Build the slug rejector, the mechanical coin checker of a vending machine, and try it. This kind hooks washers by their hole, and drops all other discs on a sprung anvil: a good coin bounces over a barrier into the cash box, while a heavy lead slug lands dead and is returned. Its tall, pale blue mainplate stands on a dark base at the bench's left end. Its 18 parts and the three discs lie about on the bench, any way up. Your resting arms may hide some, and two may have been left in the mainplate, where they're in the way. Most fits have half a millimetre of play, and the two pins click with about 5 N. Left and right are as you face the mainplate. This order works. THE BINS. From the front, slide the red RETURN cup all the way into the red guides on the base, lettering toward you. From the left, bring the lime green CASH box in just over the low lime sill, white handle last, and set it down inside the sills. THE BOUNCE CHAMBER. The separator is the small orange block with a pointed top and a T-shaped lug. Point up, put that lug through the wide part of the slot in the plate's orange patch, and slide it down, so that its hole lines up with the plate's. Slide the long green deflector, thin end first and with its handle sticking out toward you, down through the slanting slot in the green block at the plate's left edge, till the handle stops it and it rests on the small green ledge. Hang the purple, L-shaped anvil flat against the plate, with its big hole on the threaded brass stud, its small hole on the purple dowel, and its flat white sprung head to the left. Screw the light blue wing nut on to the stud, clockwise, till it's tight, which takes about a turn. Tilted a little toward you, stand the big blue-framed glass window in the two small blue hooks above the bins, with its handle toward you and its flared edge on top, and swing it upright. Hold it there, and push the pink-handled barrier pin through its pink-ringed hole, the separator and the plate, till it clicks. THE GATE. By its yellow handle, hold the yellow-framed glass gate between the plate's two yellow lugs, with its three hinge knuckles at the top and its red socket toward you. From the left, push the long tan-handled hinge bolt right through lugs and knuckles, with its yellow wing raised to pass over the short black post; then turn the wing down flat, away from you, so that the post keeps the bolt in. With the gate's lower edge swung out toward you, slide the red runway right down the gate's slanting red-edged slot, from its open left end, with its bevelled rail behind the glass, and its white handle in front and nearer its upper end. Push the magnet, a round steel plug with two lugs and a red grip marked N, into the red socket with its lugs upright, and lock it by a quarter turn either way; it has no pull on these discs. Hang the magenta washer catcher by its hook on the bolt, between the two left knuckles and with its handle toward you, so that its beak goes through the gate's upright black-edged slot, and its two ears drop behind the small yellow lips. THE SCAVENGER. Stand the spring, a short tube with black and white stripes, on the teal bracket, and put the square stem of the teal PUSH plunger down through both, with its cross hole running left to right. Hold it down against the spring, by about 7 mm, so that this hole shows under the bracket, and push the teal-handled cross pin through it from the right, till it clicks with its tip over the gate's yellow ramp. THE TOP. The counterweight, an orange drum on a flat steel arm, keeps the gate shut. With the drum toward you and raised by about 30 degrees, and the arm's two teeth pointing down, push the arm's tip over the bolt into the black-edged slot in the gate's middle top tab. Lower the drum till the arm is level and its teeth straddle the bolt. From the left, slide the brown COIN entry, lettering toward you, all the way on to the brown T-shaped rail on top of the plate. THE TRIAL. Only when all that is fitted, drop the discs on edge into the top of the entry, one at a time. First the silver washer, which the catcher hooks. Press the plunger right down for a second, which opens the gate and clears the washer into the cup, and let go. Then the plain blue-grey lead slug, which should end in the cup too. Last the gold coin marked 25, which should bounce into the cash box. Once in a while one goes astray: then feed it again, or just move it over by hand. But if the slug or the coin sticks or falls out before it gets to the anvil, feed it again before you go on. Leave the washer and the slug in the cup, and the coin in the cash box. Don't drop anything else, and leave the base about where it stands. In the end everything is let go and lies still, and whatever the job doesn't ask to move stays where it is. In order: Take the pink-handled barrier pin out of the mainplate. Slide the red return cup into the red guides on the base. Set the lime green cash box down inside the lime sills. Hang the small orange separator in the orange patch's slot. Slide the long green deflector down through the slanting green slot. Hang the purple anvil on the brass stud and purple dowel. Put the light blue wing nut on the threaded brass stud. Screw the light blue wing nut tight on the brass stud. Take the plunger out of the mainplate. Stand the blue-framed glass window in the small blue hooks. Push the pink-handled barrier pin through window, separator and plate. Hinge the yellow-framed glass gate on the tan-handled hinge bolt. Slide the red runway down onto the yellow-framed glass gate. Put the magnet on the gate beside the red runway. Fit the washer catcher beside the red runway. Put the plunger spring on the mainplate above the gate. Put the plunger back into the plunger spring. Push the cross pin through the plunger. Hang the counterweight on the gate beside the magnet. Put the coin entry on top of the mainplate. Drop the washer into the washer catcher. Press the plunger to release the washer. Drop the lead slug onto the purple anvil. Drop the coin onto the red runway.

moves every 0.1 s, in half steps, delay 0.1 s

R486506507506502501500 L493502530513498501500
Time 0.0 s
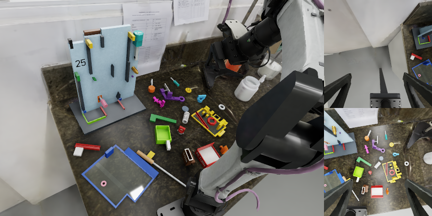C548 R559574364480587544590498543090 L407575288480589540590501544090

R474512514510504502500 L485504559523494502500
R472510513513504501500 L484502563525494503500
R455508512516502503500 L490506577530494501500
R441514508518502504500 L494512588534494498500
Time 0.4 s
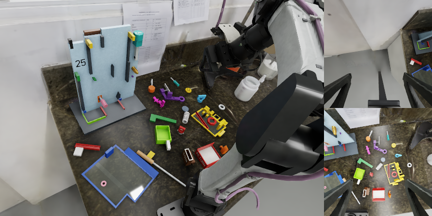C548 R553579365479586547590498543090 L406578296477585547589498546090

R440518505515502505500 L497516582530496497500
R438520506515504505500 L502512580531496495500
R438520509517504506500 L505508580531496495500
R433524506517504506500 L509516579530498492500
